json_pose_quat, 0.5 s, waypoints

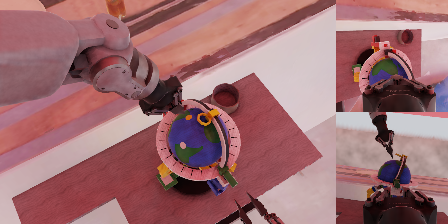R 304 -98 122, 75 67 0, 66 -74 13, 27. L 452 62 200, 21 -41 -89, 54 -70 46, 0. Camera 99 29 882, 45 8 -89, 18 -98 0
{"right": {"position": [0.304, -0.098, 0.122], "rotation": [0.207, -0.643, -0.297, -0.675], "gripper": 0.027}, "left": {"position": [0.452, 0.062, 0.200], "rotation": [0.235, 0.922, 0.305, 0.037], "gripper": 0.000}}

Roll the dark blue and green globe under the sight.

{"right": {"rotation": [0.207, -0.643, -0.295, -0.676], "gripper": 0.028}, "left": {"position": [0.445, 0.066, 0.190], "rotation": [0.217, 0.932, 0.287, 0.051]}}
